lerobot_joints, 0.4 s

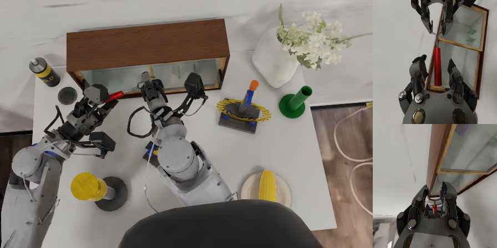R joints -70 -105 55 -96 -14 39 -14, 534 80 241, 94 26 -23, -17 -22 -96, 35. L joints 79 -58 -82 -93 132 -7 38, 503 187 222, 68 -73 5, -17 -22 -96, 51. Camera 188 12 975, 28 -3 -96, -9 -100 0
{"right_j1.pos": -70.5, "right_j2.pos": -105.0, "right_j3.pos": 55.2, "right_j4.pos": -96.2, "right_j5.pos": -13.7, "right_j6.pos": 39.1, "right_j7.pos": -14.3, "right_grip.pos": 29, "left_j1.pos": 78.7, "left_j2.pos": -57.6, "left_j3.pos": -81.8, "left_j4.pos": -93.0, "left_j5.pos": 132.5, "left_j6.pos": -7.1, "left_j7.pos": 38.3, "left_grip.pos": 42}

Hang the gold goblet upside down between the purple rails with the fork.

{"right_j1.pos": -70.4, "right_j2.pos": -105.0, "right_j3.pos": 55.2, "right_j4.pos": -96.2, "right_j5.pos": -13.7, "right_j6.pos": 39.1, "right_j7.pos": -14.4, "right_grip.pos": 0, "left_j1.pos": 78.7, "left_j2.pos": -57.9, "left_j3.pos": -81.6, "left_j4.pos": -93.5, "left_j5.pos": 132.7, "left_j6.pos": -7.4, "left_j7.pos": 37.7, "left_grip.pos": 0}
